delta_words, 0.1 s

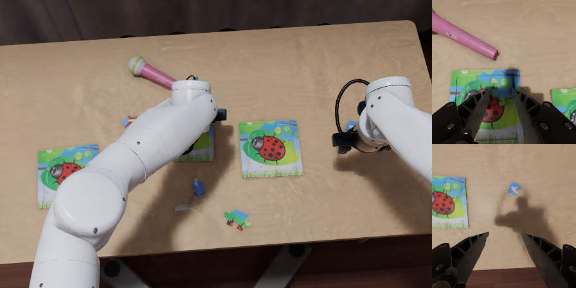R 319 988 381, 6 100 7, 100 -7 5, 57. L -46 1062 491, 0 94 34, 100 1 -1, 39. Camera 1091, 0 93 37, 100 0 0

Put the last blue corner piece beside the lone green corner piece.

R right 0 tipaway 0 open 1 L right 4 up 1 tipright 1 close 3
